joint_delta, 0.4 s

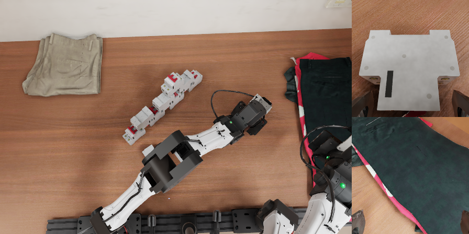R joints -44 45 40 -36 0 -1, 191 -435 201, 54 -54 -65, -70 -72 1, 89. L joints -57 143 103 -2 -7 -6, 369 -270 19, 51 -55 -66, -74 -68 1, 71. Camera 28 24 904, 36 0 -93, -4 -100 -1

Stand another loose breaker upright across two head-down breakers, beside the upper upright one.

R500500500500500500499 L500498496505502507461
